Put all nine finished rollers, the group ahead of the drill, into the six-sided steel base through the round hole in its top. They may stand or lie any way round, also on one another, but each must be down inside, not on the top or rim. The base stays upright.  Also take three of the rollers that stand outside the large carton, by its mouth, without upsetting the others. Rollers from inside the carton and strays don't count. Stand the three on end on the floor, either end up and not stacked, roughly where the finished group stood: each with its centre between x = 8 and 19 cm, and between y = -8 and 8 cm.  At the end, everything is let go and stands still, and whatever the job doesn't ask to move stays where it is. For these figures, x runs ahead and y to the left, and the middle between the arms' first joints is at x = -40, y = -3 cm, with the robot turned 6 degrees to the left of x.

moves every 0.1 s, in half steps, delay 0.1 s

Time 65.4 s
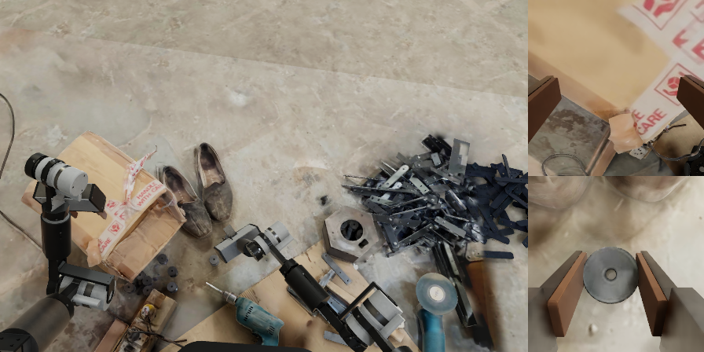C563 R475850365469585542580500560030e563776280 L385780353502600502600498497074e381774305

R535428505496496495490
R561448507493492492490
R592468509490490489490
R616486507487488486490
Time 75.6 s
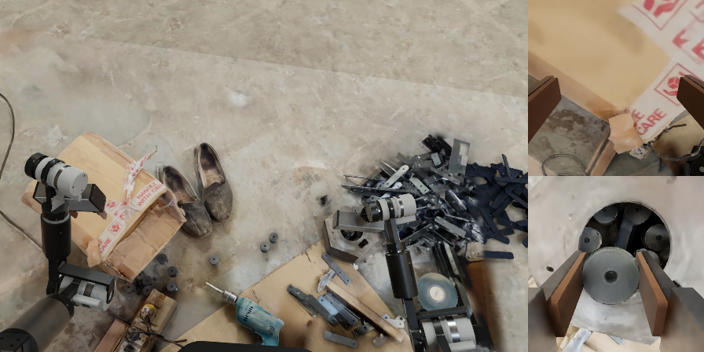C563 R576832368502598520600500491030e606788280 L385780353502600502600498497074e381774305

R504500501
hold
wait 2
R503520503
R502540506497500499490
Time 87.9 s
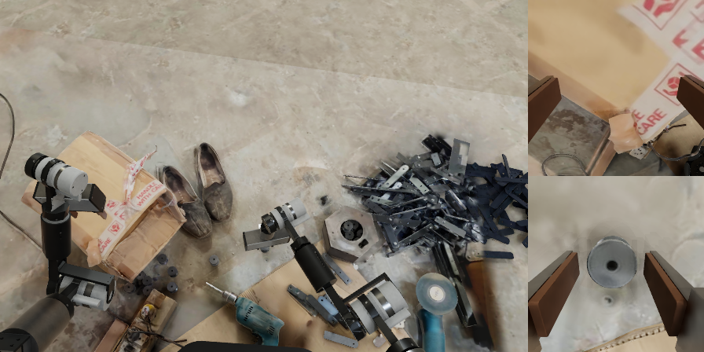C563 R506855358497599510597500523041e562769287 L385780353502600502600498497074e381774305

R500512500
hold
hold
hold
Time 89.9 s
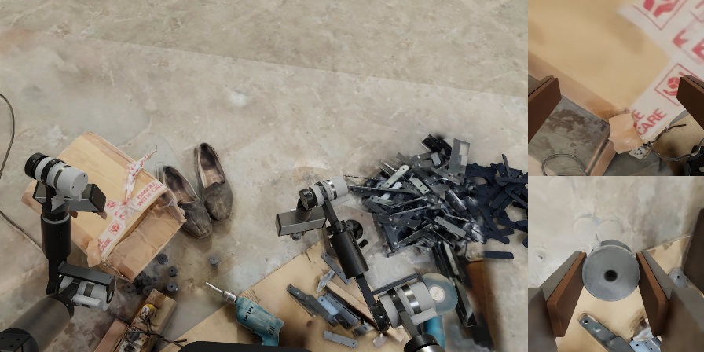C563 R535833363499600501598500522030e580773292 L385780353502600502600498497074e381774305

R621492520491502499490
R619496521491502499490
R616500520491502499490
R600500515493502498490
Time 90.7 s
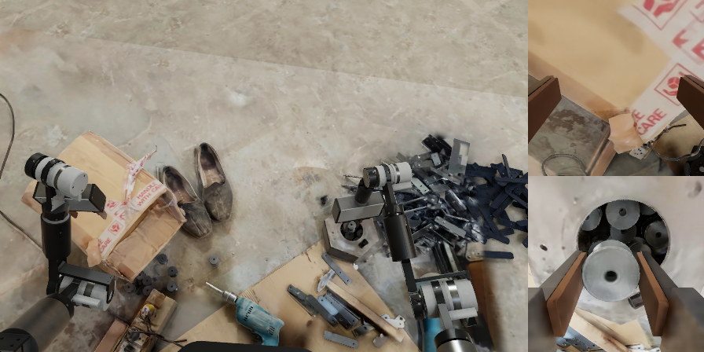C563 R576832369502600491598500520030e603771298 L385780353502600502600498497074e381774305

R503500501
hold
hold
R503518495
R503536490
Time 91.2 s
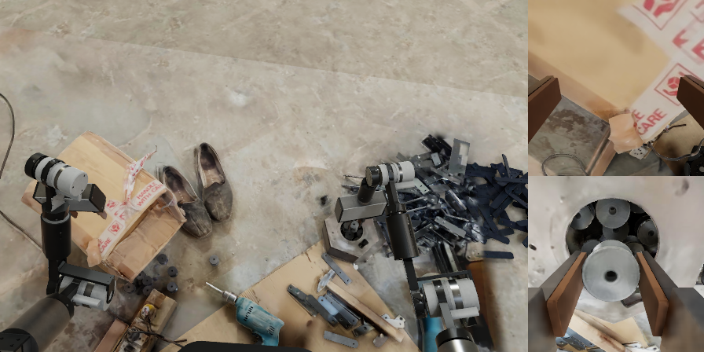C563 R577833369502599490598500519030e604770298 L385780353502600502600498497074e381774305

R502550489
R504558486
R502548489
R501534491
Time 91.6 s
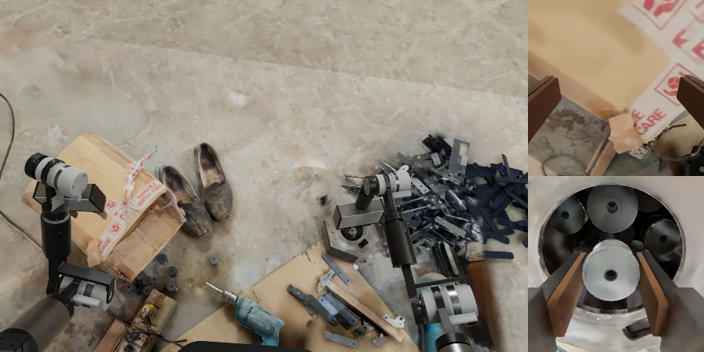C563 R578843367502600490598500519030e604774295 L385780353502600502600498497074e381774305

R503516495
R501504497
hold
hold
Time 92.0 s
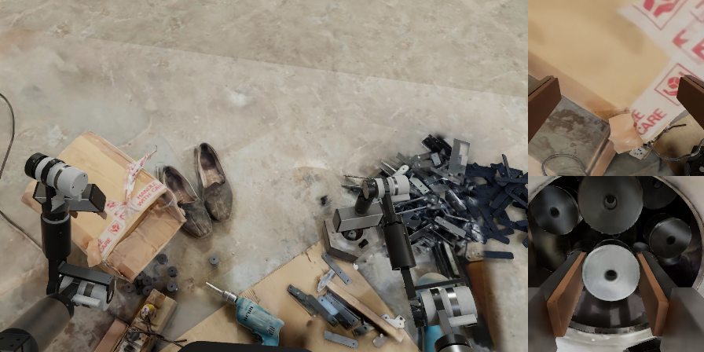C563 R578846366502599490598500519030e604775294 L385780353502600502600498497074e381774305

R500500500500500500514 L518500492500508500468
R500500500500500500507 L535500486500514500468
L570500470498528501491
L600500458499540503500
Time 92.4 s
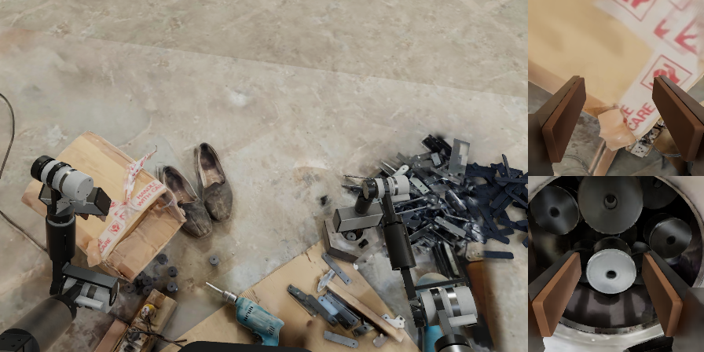C563 R578846366502599490598500519038e604775294 L391779350502600502599498488042e385775305

L613502453501544502500
L618502449500546500500
R499480504 L614508451498546501500
R499458509 L610514452499548503500
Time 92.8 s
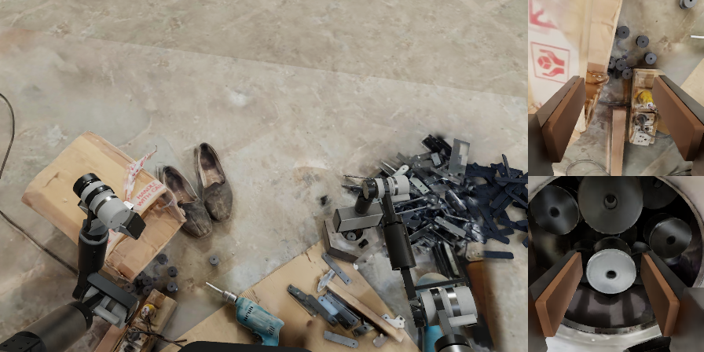C563 R578845366502599490598500519037e604775295 L416780340501600501590499455042e397778301

R498432511 L585550463498534501500e504526473
R498412511 L557582474498518501500e467540465
R503414490 L523608486499508503500
R510420467e506514487 L503626495
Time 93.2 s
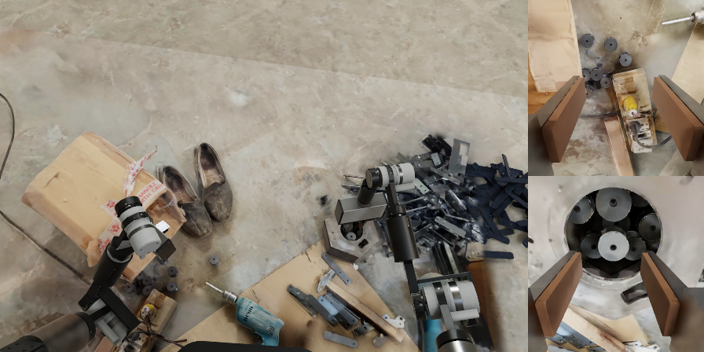C563 R578830367502599490598500519037e604771298 L433793333501600500577499437042e399783295

R509448470e501516485 L496630495
R504470480 L496630495
R503484490 L494628496
L492628496
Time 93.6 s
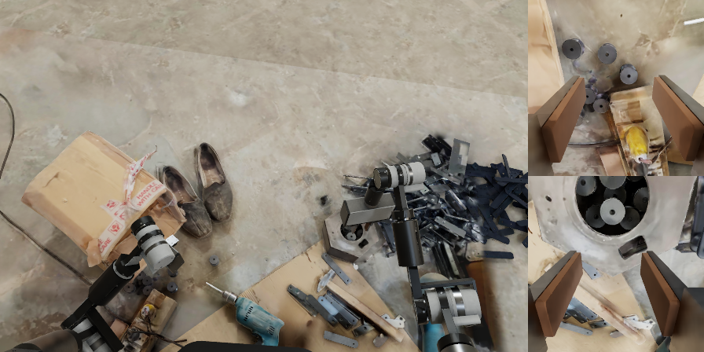C563 R579819362502599490598500519037e606773296 L433821333501600500577499437043e386793282

L486610503508500493500
L482590508516500486500
L482562504513500489500
L486536503508500493500
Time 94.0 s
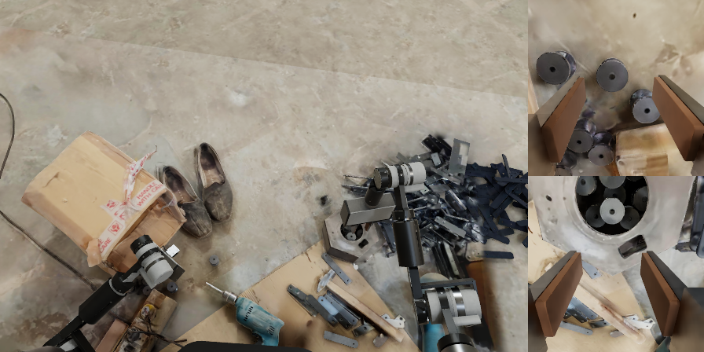C563 R579819362502599490598500519037e606773296 L431843335508599508577499436043e376799270

L492516501
L495504497
hold
hold
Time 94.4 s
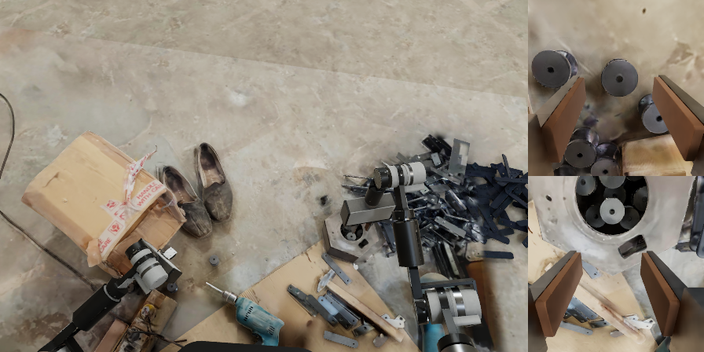C563 R579819362502599490598500519037e606773296 L430847335510599511577499436043e372800266

hold
L502514499
L503526501
L500536500
L500542500
L499534498
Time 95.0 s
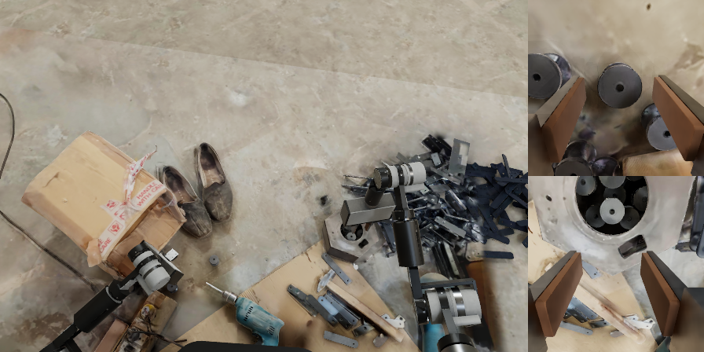C563 R579819362502599490598500519037e606773296 L430853336510599511577499436043e372801264

L499524498
L500512500
L500502500
L500500500
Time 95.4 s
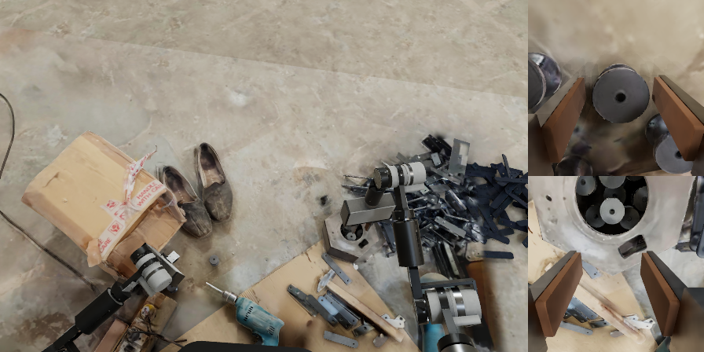C563 R579819362502599490598500519037e606773296 L430857336510599511577499436043e372801263

hold
L500500500502500499479
L500500500502500499479
L499502498500500500492
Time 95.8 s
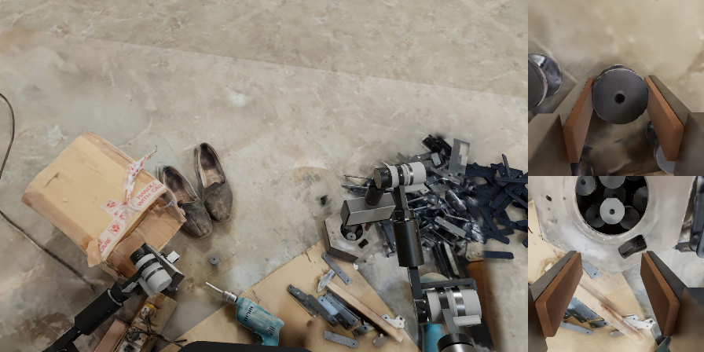C563 R579819362502599490598500519037e606773296 L430857336510599512577499436030e372801263

L500500500500500500493
L500500500500500500493
L500480500
L500458500
L508432504
L513414506
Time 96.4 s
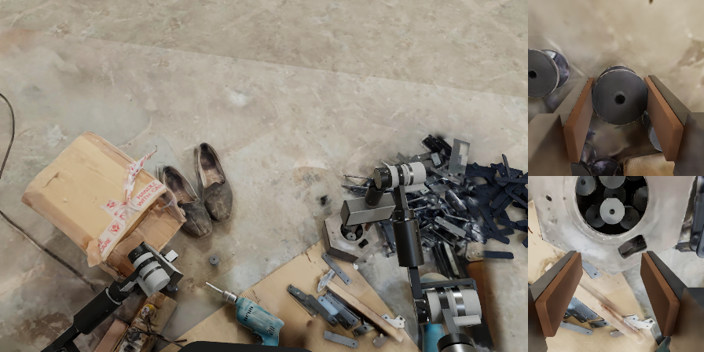C563 R579819362502599490598500519037e606773296 L430851335510599511577500436030e373801265

L546440523
L576470538
L600486546
L618496555
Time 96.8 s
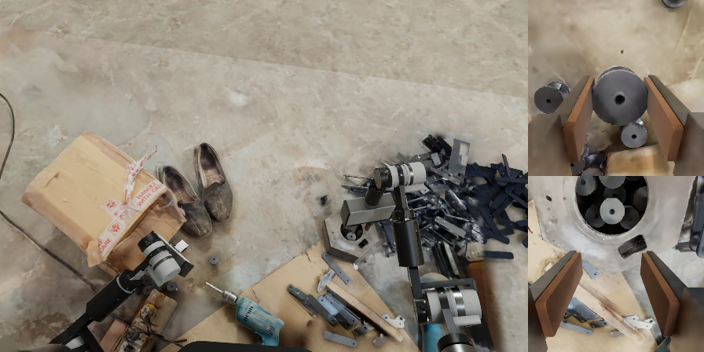C563 R579819362502599490598500519037e606773296 L442840341510599511577499436030e383797274

L621498558
L620498556
L620498556
L620498556
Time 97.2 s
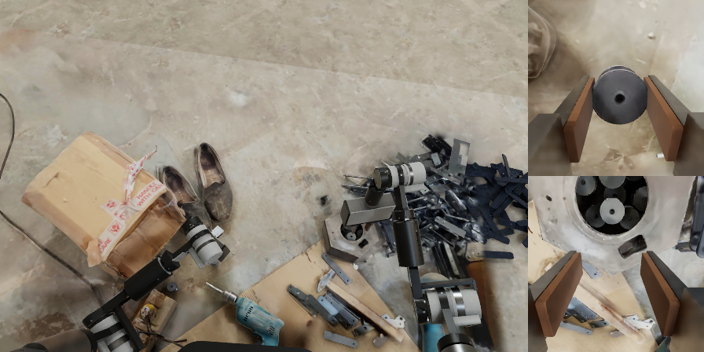C563 R579819362502599490598500519037e606773296 L469841353510599512577499436030e404788287

L618500555e579416570
L615502552e579402572
L580526543
L554550528
